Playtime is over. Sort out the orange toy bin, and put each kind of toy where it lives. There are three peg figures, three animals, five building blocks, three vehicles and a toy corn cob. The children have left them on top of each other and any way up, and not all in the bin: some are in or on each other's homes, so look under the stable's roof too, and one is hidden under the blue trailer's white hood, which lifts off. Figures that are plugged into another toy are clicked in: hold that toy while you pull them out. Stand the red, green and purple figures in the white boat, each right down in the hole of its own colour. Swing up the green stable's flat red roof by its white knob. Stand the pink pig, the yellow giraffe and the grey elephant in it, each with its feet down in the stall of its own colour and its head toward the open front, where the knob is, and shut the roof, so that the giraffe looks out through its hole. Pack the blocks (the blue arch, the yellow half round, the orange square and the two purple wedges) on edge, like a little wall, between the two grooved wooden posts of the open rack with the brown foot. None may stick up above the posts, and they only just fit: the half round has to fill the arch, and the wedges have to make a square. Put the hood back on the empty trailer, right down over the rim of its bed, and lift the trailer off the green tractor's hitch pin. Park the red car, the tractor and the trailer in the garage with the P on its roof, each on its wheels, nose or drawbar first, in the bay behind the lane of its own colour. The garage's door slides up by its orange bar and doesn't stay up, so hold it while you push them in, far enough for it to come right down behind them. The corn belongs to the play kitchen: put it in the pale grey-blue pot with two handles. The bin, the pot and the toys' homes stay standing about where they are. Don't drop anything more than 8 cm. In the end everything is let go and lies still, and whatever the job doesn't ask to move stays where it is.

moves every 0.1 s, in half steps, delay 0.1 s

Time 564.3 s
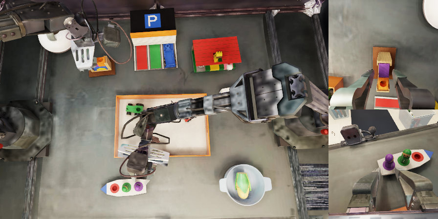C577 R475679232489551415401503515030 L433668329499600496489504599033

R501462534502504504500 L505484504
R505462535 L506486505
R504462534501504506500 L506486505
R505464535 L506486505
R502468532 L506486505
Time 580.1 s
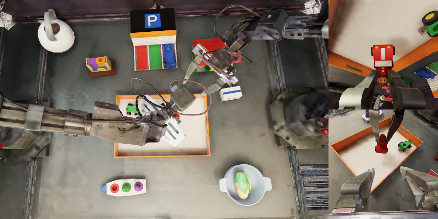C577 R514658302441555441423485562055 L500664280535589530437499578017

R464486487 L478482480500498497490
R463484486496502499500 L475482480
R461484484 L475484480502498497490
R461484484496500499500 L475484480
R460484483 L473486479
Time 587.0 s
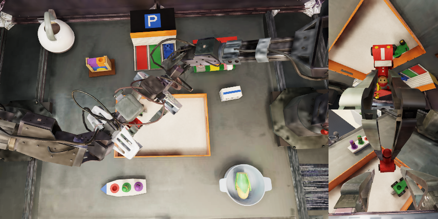C577 R474658280443549434423498564055 L472656273534588534430499572017

R489524488
R489526488
R492522491
R492520494
R492518497
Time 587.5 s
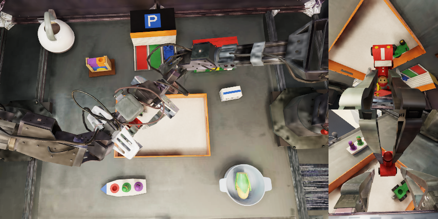C577 R472659278443549434423498564055 L472656273534588534430499572017

R494518498
R496518499
R498518499
R500518497
R500520497
R500518497
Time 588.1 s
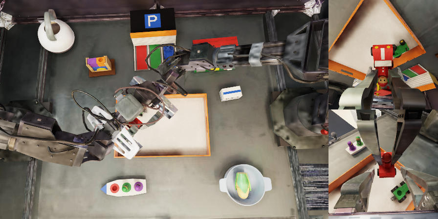C577 R472660277443549434423497564055 L472656273534588534430499572017

R500512500498500499477
R498506499500500500477
R500502500500500500486
R500502500500500500491
R500502500500500500491
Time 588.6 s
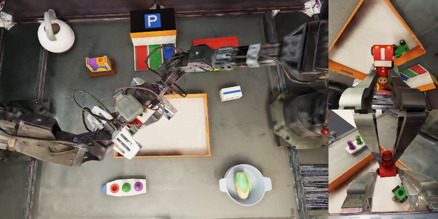C577 R471661277444549434423499564042 L472656273534588534430499572017

R500502500500500500491
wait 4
R503504500
R504506501
R504512501
R504520501
R506528502
R506532502
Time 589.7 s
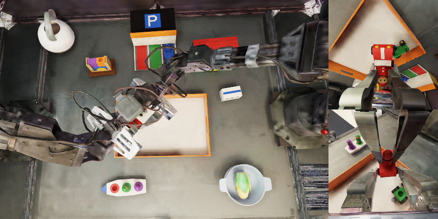C577 R471662277444549433423497563042 L472656272534588534430499572017

R506528502
R504516501
R504514501
R506518502
R506522502
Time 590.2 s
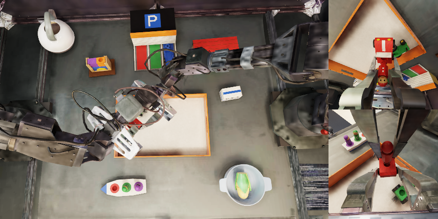C577 R471667277444549434423498564042 L473656273534587534430499572017

R503516502
R502510501
R502506501
hold
hold
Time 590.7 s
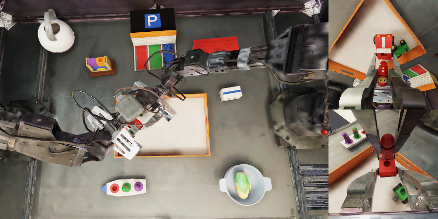C577 R471669277444550434423498564042 L472656272534588534430499572017

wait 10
L501496498
L504490498
L500484490
L495484478501500498490
L494486475
L493492474504502495490
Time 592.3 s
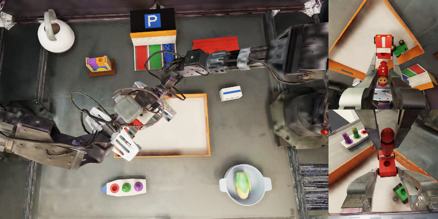C577 R471669277444549434423498564042 L472655271533588535430498571017

L490498474505500497490
L487504472505500497490
R501498498 L481510469506502499490
L480514471506502499490
L478514473507502498490
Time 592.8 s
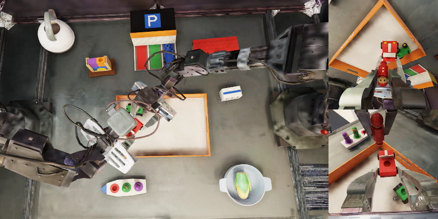C577 R471670277444550434423499564042 L470654265537585537430499571017

R501494498 L480516474507500498490
R502492494500502500490 L482518475507502501490
R505490491 L483518473507502501490
R504490488500502500490 L483524473507500501490
R504488485500502500490 L483526473509500502490
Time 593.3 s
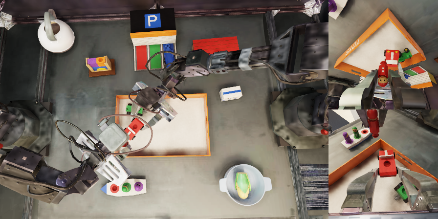C577 R472669277444550434424499565042 L468655258540583540430500571017

R504488485 L483526473509502502490
R504488485500502500490 L482526475509502502490
R503490487 L485522483507502501490
R507488485500504500490 L485520483507500501490
R512484479501506498490 L484522482507500501490
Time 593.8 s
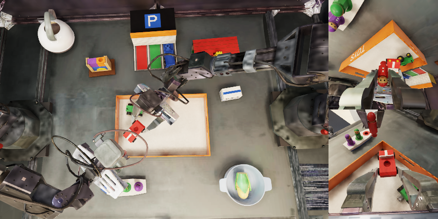C577 R473668275443550435425499566042 L466658252542581542430499571017

R516482474501506498490 L483524476509502502490
R517482472500506497490 L483524473509502502490
R517484472500508497490 L482524475510500500490
R518486474500508497490 L484522475510500500490
R517484472500508497490 L486520473508502499490
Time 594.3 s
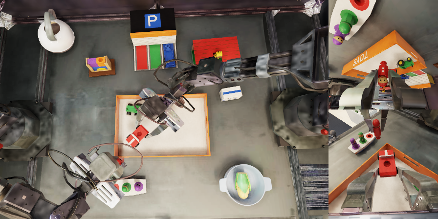C577 R477665271440551439428500570042 L464662246542578546429497571017

R511490480 L492514481506502499490
R512488482498504499490 L492512481506500499490
R515488478498506499490 L491514480507500498490
R520484472500508497490 L490516471507500498490
R519484469500506497490 L491516470507502498490
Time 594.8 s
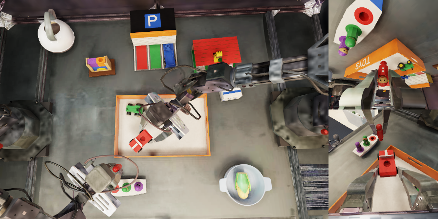C577 R480662267438552441432501573042 L461665241544576548429496571017

R518484471500506497490 L490516471507500498490
R520488472500508497490 L490514474507500498490
R518488474500508497490 L490514474507500498490
R516492477500506497490 L493512479507500498490
R513492480 L493510479507500498490
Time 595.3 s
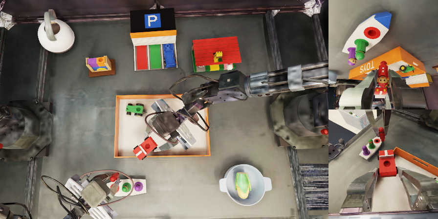C577 R484659261435553445436501577042 L459668235545573551429495571017

R513494480500504497490 L494510482507500498490
R513494480500504497490 L491510483506500499490
R512494482500504497490 L492510484
R511496483 L493510487506500499490
R508496486500504497490 L493508487
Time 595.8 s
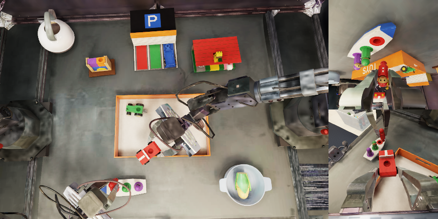C577 R486657258434553447438502579042 L458669231546571553429494571017

R508496486 L494508488
R508498486 L494508488504500498490
R508498486500502497490 L495508491
R507498488 L495506491
R507500488500504497490 L496506492
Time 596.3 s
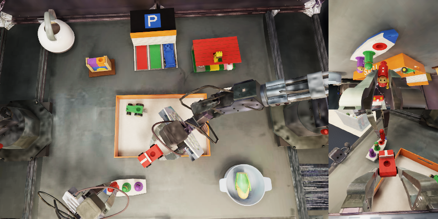C577 R488656256433554448440503580042 L458670228547570554429493571017

R507500488 L495506493504500498490
R507500488 L493506492
R505502491 L495504493
R506502492 L497504495
R508502493500502497490 L498504493504498498490
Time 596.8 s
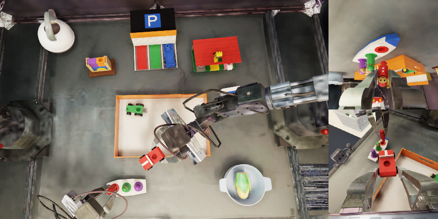C577 R489655255433554449441503581042 L457671226548569554430493571017

R508500493 L498504493
R507500491501502498490 L499504492
R509500489 L499504492
R506502492 L498504496
R505502494 L496504499
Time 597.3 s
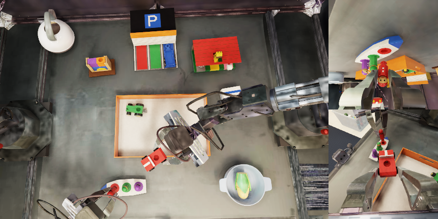C577 R491654254432554451443503582042 L457672224548568555429493570017

R502504497 L497504500
R500504497 L497502500
R501506496 L497502500
R501506496
R501506496
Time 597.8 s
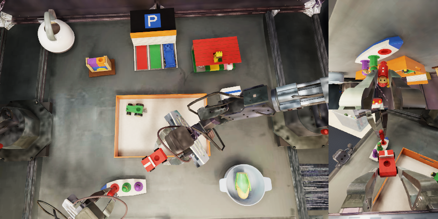C577 R491654254432554451443503582042 L457672224548568556429493570017

R501506498
R500506500
R500504500
hold
L498504499502500501490
L498506499
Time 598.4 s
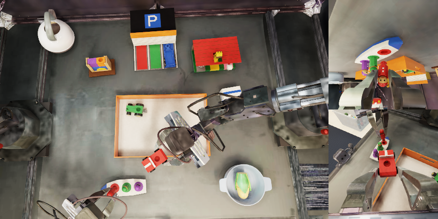C577 R491654253432555451443503582042 L457672224548568556429492570017

R498504499 L498512499503502502490
L498516499
L498516499503502502490
L500512500
L500510500503500502490
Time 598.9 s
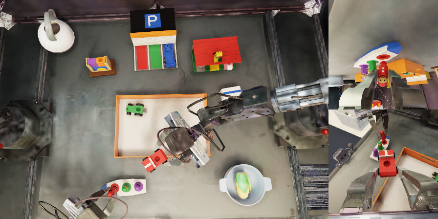C577 R491654253433555451443503582042 L456675224547567557429489570017

L500510500
L499510502503500502490
L500510503
L499506502
hold
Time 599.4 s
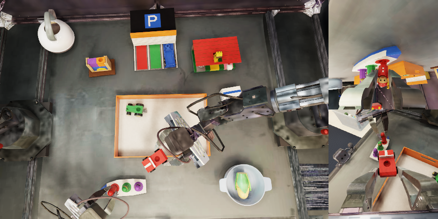C577 R491654253433555451443503582042 L456677225546567559429487570017

hold
L499502494
L498504493
L497504490
L498502493
L500498497497500500490
L500496503492500501490
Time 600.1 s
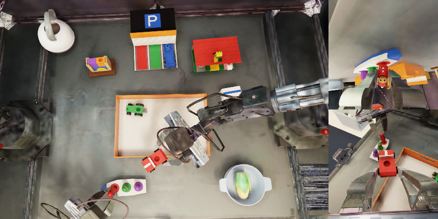C577 R491654253433555451443503582042 L456678224546567559430487570017

L501494506488500503490
L501492508490500503490
L500492516486498504490
L501494518482500506490
L502492517486498504490
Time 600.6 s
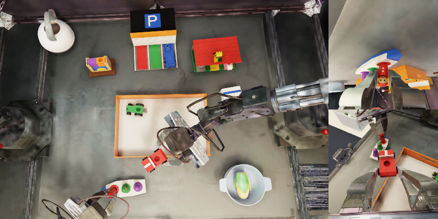C577 R491654253433555451443503582042 L455678223545572553430491571017

L502496517485498506490
L502496517479498507490
L502498520477498507490
L502500520477498507490
L500502516483500505490
